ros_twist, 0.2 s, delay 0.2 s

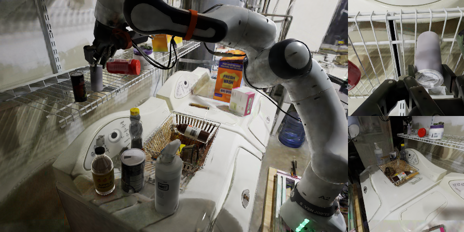R 790 126 398, 47 -1 -88, 3 100 0, 42. Camera 270 648 634, 34 -78 -52, -91 -42 5

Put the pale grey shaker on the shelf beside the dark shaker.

twist: {linear: {x: 0.000, y: 0.001, z: 0.002}, angular: {x: 0.00, y: -0.01, z: 0.00}}
gripper: {position: 0.002}
